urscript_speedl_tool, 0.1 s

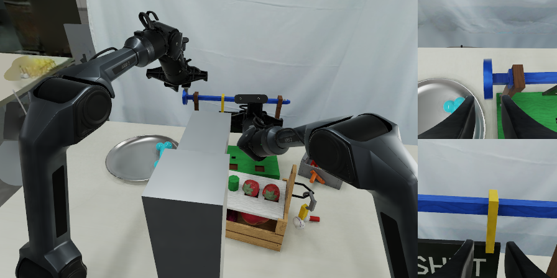R 130 374 700, 11 16 98, 99 0 -11, 25. L -80 299 720, 7 77 64, 99 0 -12, 22. Camera 566, 0 56 83, 100 0 0

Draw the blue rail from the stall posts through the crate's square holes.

speedl(in_tool([0.021, 0.001, 0.074, 0.00, 0.00, 0.00]), a=5) # right
rq_move(189) # right
speedl(in_tool([0.002, -0.003, 0.081, 0.00, 0.00, 0.00]), a=5) # left
rq_move(200) # left
